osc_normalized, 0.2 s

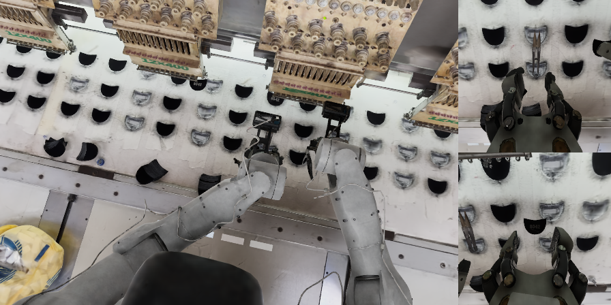R 569 -242 42, 43 -2 -90, -3 -100 1, 67. L 514 -73 59, 53 0 -85, -1 -100 0, 38. Camera 180 -44 1194, 26 6 -96, 21 -98 0

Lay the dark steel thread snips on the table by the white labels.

[0.036, -0.003, -0.037, 0.000, 0.000, 0.000, -0.14, 0.017, -0.008, -0.044, 0.000, 0.010, -0.040, 0.37]
